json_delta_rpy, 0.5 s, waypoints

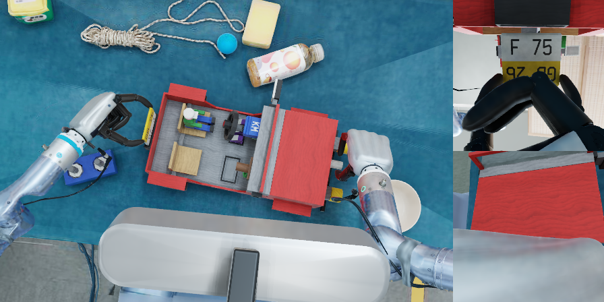R 390 -210 143, -14 59 -80, 98 -6 -21, 32, tips -32 97 114, -52 121 134, -53 87 95, -55 85 65, -70 83 53. L 422 205 144, -8 -98 -19, 100 -8 -1, 69, tips 27 89 130, 44 143 141, 38 76 82, 48 74 63, 62 70 51. Camera 222 6 1112, 17 2 -99, 12 -99 0

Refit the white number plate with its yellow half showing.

{"right": {"position": {"x": -0.2, "y": 0.0, "z": -0.1}, "rotation": {"roll": 0.0, "pitch": 0.1, "yaw": 0.0}}, "left": {"position": {"x": -0.5, "y": 2.0, "z": -7.7}, "rotation": {"roll": -1.8, "pitch": -0.1, "yaw": 0.3}, "grip": 0.25, "thumb": {"thumb_x": 0.0, "thumb_y": -0.1, "thumb_z": 0.1}, "index": {"index_x": 0.0, "index_y": -0.1, "index_z": 0.0}}}
